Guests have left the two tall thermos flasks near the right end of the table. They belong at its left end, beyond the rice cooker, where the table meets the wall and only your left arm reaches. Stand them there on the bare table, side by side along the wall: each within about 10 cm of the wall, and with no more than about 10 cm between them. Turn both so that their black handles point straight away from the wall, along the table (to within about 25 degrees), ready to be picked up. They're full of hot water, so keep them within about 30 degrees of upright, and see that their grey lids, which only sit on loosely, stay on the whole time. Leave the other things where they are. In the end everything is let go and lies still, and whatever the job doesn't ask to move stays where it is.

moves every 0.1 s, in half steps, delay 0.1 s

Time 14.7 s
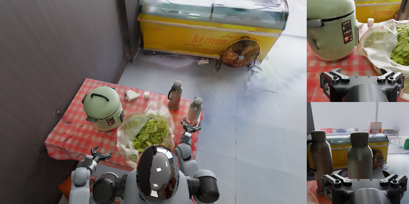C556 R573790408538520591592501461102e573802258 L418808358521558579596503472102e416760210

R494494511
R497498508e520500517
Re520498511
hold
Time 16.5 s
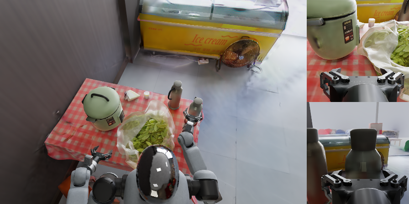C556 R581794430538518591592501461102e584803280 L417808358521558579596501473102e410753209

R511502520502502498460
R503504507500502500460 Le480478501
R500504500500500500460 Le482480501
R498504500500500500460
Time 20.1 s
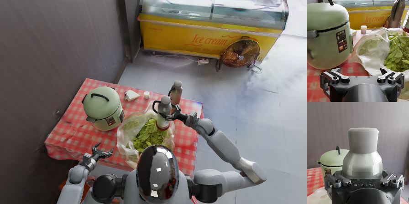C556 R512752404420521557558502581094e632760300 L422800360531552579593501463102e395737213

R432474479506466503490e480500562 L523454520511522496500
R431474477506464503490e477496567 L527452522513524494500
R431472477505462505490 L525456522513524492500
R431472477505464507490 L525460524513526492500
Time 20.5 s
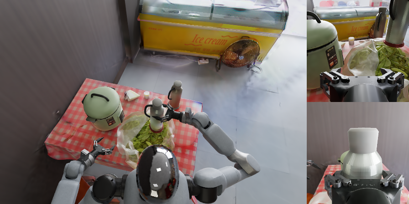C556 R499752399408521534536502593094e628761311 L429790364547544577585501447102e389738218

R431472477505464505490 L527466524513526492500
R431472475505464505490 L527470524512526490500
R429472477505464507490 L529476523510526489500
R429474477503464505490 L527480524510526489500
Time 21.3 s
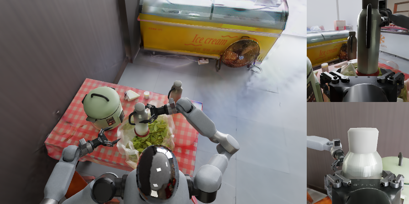C556 R472752387403519484484502599094e607760339 L443777373579521557558502419102e373741242

R455474487501478504490 L514500516503514492500
R463476490503482505490 L508502513503510494500
R467478489503482505490 L513500508503512494500
R466476485501482504490 L511500510501512494500
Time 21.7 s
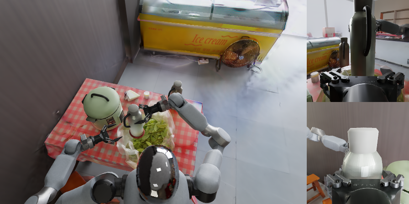C556 R464752384407519468468502595094e597758348 L447776376587514548548502412102e367739254

R472476487501486504490 L507500507501510496500
R479478493503490505490 L505502507500506498500e492496527
R483478493503490507490 L505502507500504498500e495498521
R485478492501492506490 L505502505501504496500
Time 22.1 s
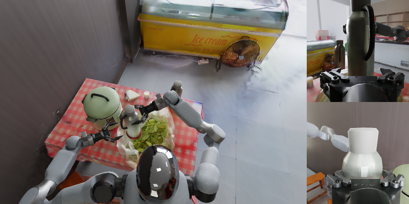C556 R459751382410519460460502592094e590756353 L449775377590511543543502410102e364737261

R485478494501494504490 L504500503500506498500
R487478492501492504490e487478516 L504502503500504498500
R485476492501492504490e487474518 L503500505500504498500
R487476492501492504490 L502504502
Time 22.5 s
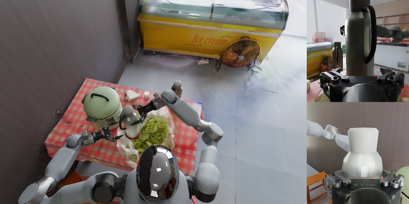C556 R457752381412520457456502590094e587754355 L450774378591509540540502408102e363736265

R491476495501496506490
R494474497501498506490
R496474497
R497474495501498506490
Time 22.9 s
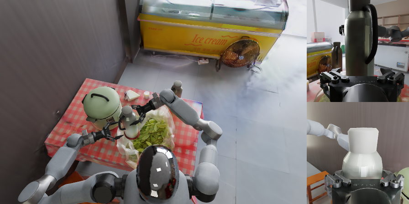C556 R456752381413520455455502589094e586753356 L450774378592509539539501408102e363735266

R497474495501498506490
R499480496
R498488498
R500494498
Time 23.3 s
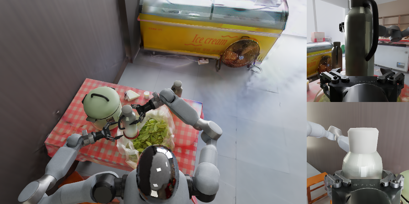C556 R456749381413518455454501589094e586753356 L450775378592509539539501408102e363735266

R500496500
hold
hold
hold
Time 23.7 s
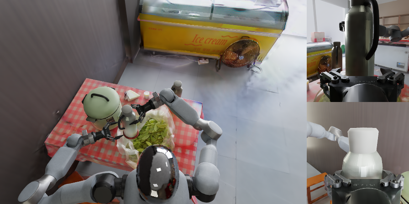C556 R456749380413518455454500589094e586753356 L450775378592509539539501408102e363734267

hold
L513502506
L528502513
L540502514
L546502513
L545504513
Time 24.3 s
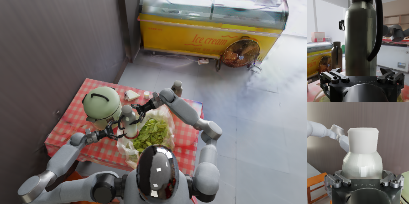C556 R456749380413518455454500589094e586753356 L455775381591509539539501408102e362730273

L539504510
L529504507
L523504506e504436565
L521504505e505450556
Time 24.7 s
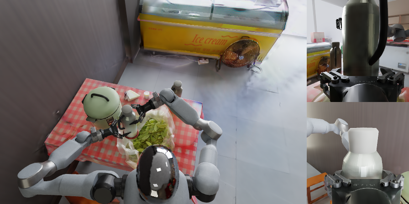C556 R456749380413518455454500589094e586753356 L462776384592508539539501408102e361719285

L518506503
L516502502
L514498504
L514498504e501504508
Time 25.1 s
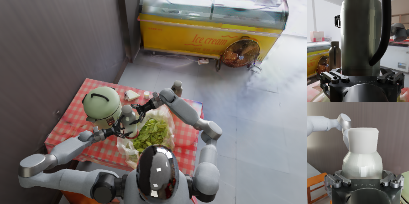C556 R456749381413518455454500589094e586753356 L465777385592509539539501408102e362712293

L514498504e501508506
L512500502
L508500501500502498460
L504498501500502498460
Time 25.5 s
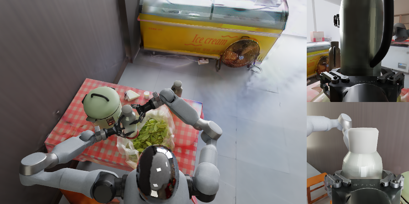C556 R456749380413518455454500589094e586753356 L467777385592508539539501408098e362712294

L500500500502500500460e497510491
L500498498502500500460e496512487
L500500498500500500460
hold
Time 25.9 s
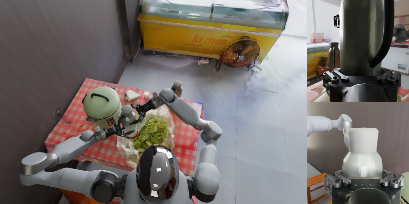C556 R456749380413517454454500589094e586753356 L467776386592508539539501408094e362712295

hold
hold
hold
R500500500500500500514
R500500500500500500508
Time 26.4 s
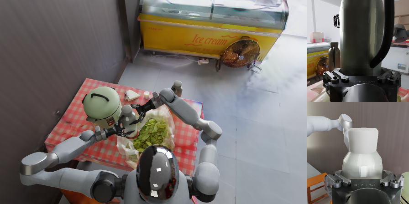C556 R456749380413518454454500589094e586753356 L467776386592508539539501408094e362712295

R500502500500500500507
R500520500 L503484507
R500520500 L503482507
R500512500 L503486505
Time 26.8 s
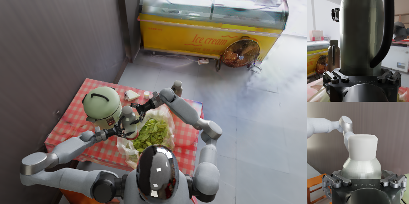C556 R456747380413517454454500589101e586752356 L467778385592509538539500408094e362712295

R500508500 L502492502
R515502508 L502496502
R528498515
R550492528 L481500491
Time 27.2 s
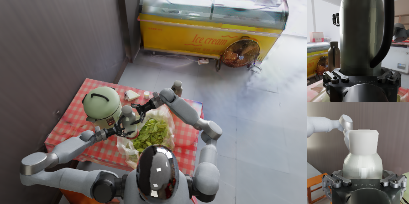C556 R457748381413517454453500588101e586752356 L467777385592508539539501408094e362713293

R561486536 L462500482
R565486540e535470497 L453504478500498502490e492566410
R563492538500506500500e540472492 L442504483500488502490e504600373
R561500536500510498500 L431498485500480500490
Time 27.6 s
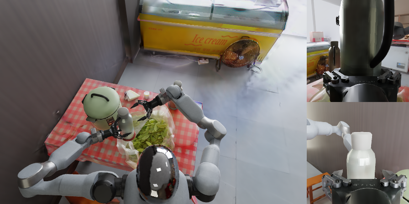C556 R468746387413517454454500589101e592749355 L460777382591509540540501408094e361722280

R560502534500510498500 L436494484500478498490
R552502528500510500500 L438492484502478498490
R548506528500512502500 L434498482500476498490
R547510526500512500500 L434502482498476500490
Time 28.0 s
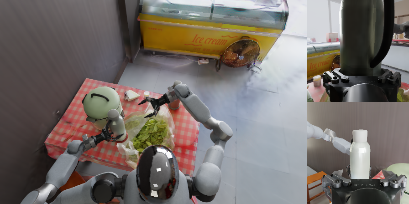C556 R479747393410518461460500592101e599747352 L446777379584508554554502416094e367738255

R545512525500514500500e542490476 L436500482498478500490
R545512525500516500500e545490473 L436498482500476500490
R545518523500516498500 L434502482500476500490
R543516523500516500500 L434504484498476500490
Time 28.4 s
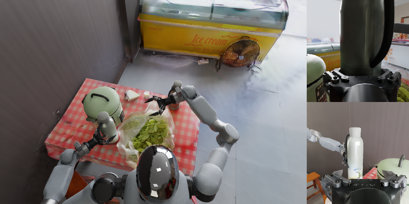C556 R488750399406518471470500596101e607746347 L431777376573508568568501427094e375742238

R543516523500516502500 L433504486498476500490
R543514523500516502500 L435504486498476500490e543512448
R543514523500516500500 L435508488498476500490e539514456
R545514523500516500500 L433508491500476500490
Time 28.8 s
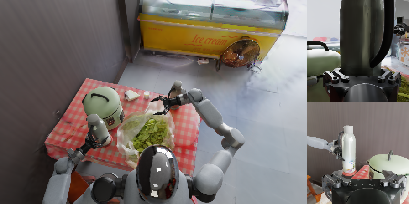C556 R496753404403518482482500598101e614748341 L417777373559508580580501441094e383744227

R545514523500516500500 L434508494500478502490
R543514523500516500500 L430512497500478502490
R543514523500516502500 L427516501500476500490
R543514523500516502500 L429518501498476500490
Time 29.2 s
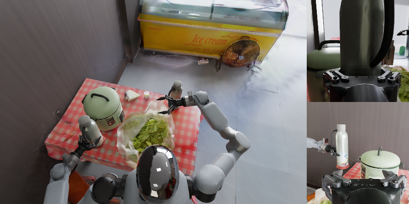C556 R504756409402518493493500600101e619748335 L403779373545508589589502455094e388745221

R545516523500516500500 L432520506498478500490
R545514523500516500500 L434522510500480500490
R543514523500516500500 L434526510500480500490
R543516523500516500500 L437530514498482500490
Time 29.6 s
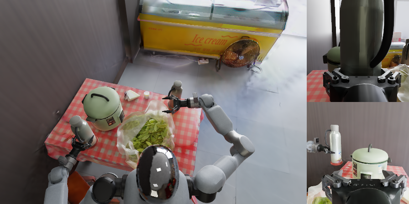C556 R513760414402518505505500600101e624749330 L388782375530508595595501470094e391748220

R543514523500516500500 L438532521498482500490e502530514
R543514523500516500500 L439530525500482500490e501534518
R543514523500516500500 L443530528500482500490
R545516523500516502500 L442530533498480500490
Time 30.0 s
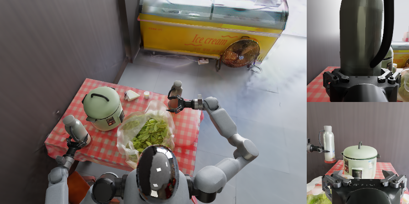C556 R521763419403518516516500599101e627749325 L375787379517508598599501483094e391753222

R545516523500516502500e510512475 L446528536500482500490
R545516525498516500500 L449528539500482500490
R545516525500516500500 L449528541498480500490
R545516525500516500500 L453524543498482502490
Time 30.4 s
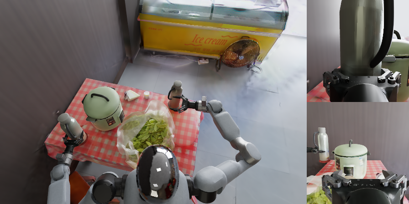C556 R530766424405517526527501596101e629750320 L363793386502508600600501498094e390758228

R547518526498516500500 L456522546500482502490
R547516526500518500500 L454524549500480500490
R547514526500518500500 L456524550500482500490
R543516521500516500500 L457522552500482502490
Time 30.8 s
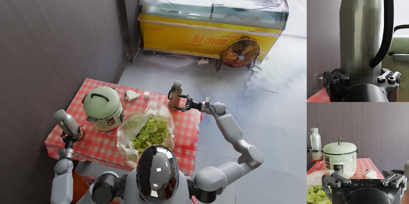C556 R538770430409518538539501592101e631750316 L352797395487508599599500513094e388764236

R543514523500516500500e503512480 L457520554500480502490
R545516523500516500500e503512482 L461518553498482502490
R545516525500516500500 L461518555498482502490
R547516526500516500500 L457516558500480502490e504542565
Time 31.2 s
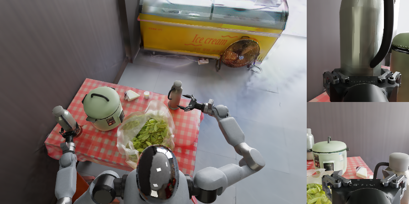C556 R547773434414518548549500587101e632751312 L343802405472509596596500528094e387771246

R547514526500516500500 L459516556500482502490e508544566
R547516526500516500500 L459516554500482502490
R547516526500518500500 L455518556499480504490
R545518525500518500500 L459518554499480504490
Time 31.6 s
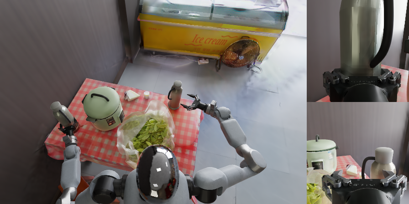C556 R555776440420518557558500581101e633752310 L333806416458509590591500542094e388779260

R538520526500516500500 L459516554500480502490
R532524531500514502500 L457516556500480502490
R529526533500514502500e487524504 L455514556499482504490
R511530534500510502500e482530511 L455514554497482504490
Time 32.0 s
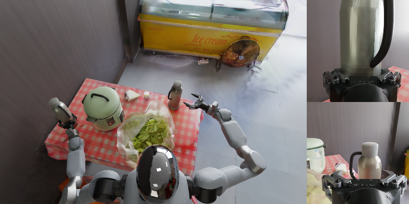C556 R563781446427518566567500574101e633753309 L324810426445509583583500555094e391784275

R499528532500508500500 L458514548497482504490
R492524527 L467508543499484504490
R493518521500504500500 L472506534499488504490
R498510516 L482500522499494504490
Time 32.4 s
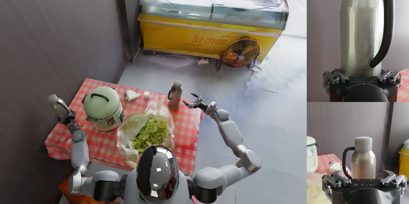C556 R563786451430518570571500571101e630757312 L317813435435509576576500565094e394787291

R495506509 L485496518499496504490
R495506509 L487496520499494504490
R491506509 L489494520499496504490
R493506507 L489492517499498504490
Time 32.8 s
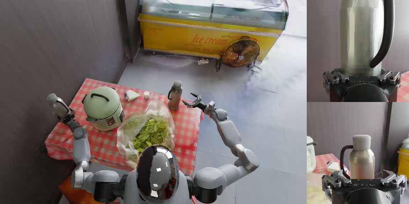C556 R562788453431518570571501570101e628759313 L313815438431510572572500569094e396787298

R493502505 L490492515499498504490
R495502505 L494490515499498506490
R495502505 L496490515499498506490
R495504505 L494490513
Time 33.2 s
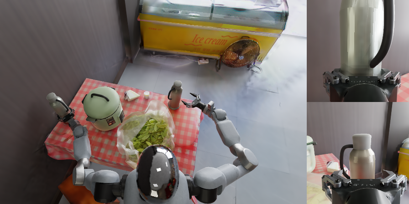C556 R561789454431518570571501570101e627759314 L311816440430510570571500571094e397786302

R495502503 L494490513501498504490
R495500503 L496488510
L501488508
L501486506
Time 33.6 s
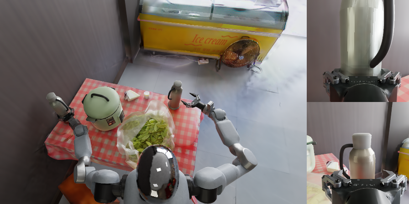C556 R561790455431518570571501570101e627760315 L310817441428510569569499572094e398786305

L501484506
L501484506499502506490
L501484506
L499484506
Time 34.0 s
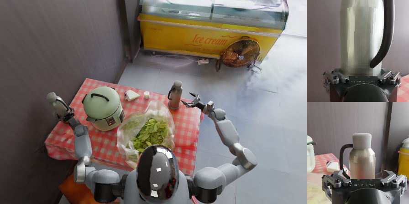C556 R561789455431518570571500570101e627760315 L310817441428510569569500572094e398786305

L499488504
L502492502
hold
hold
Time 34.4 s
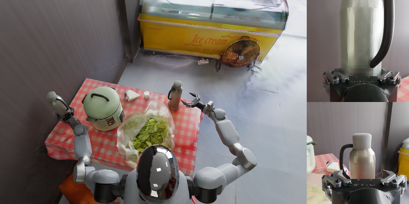C556 R561789455431518570571500570101e627760315 L310815442428508569570501572094e398786305

hold
hold
R494504511 L496508497
R486506522 L492512499
R473508532 L488518496
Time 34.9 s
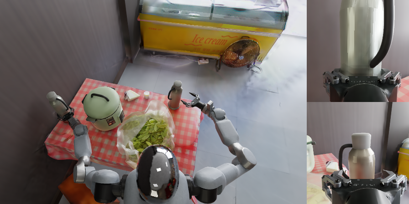C556 R560790457431518570572500570101e626760317 L310815442428508569570501572094e397786305

R468510537 L488520496
R466510539 L490520496
R466510537 L492520499
R468510537 L496520499
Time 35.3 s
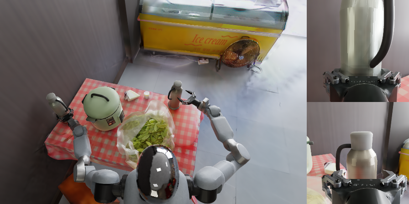C556 R553792464431517570571500570101e620763324 L308818441428508569570502572094e398785306

R468510537 L498518500
R468510535 L500516500
R466508535 L500514502
R471508530e463512529 L502512502
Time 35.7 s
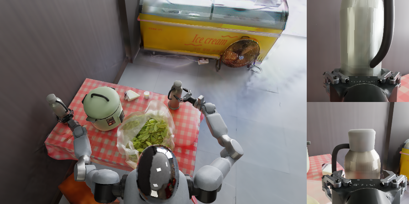C556 R547794471431518570571500570101e613764331 L307821441428508569570502572094e398785307

R478506525e466512523 L502512500
R492502515500500502460 L502508500500500498514
R499502506500500502460 L504508503500500498509
R502498500500500500460 L504508503500500498508
